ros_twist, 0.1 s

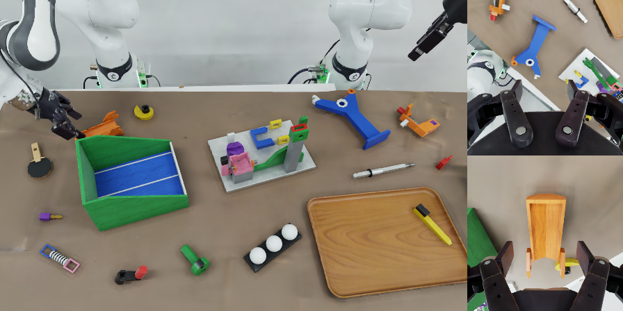R 340 -451 68, -15 42 -89, -94 -33 0, 77. L 333 421 341, -12 -28 -95, 80 -59 7, 64. Camera 1030 -45 896, -58 3 -82, 2 100 2

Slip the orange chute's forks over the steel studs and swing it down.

right_twist: {linear: {x: -0.002, y: 0.004, z: -0.013}, angular: {x: 0.00, y: 0.00, z: 0.00}}
right_gripper: {position: 0.076}
left_twist: {linear: {x: 0.000, y: 0.000, z: 0.000}, angular: {x: 0.00, y: 0.00, z: 0.00}}
left_gripper: {position: 0.065}
